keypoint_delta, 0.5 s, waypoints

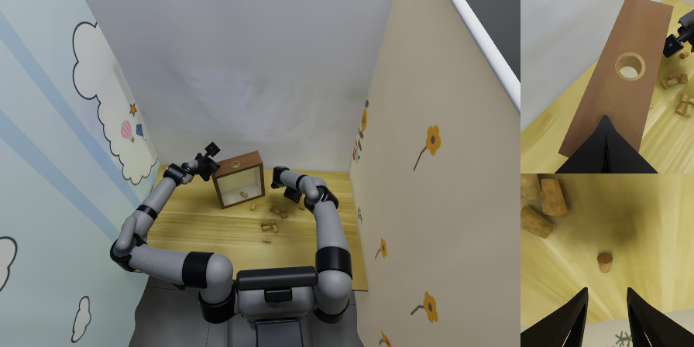R 157 1195 622, 29 95 -11, 40 -1 92, 36. L -192 996 666, 54 70 47, 64 2 -77, 0. Camera 1277, -1 84 54, 100 2 0

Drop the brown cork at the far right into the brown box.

R513547491505497491507498500 L501507497500503494500504494
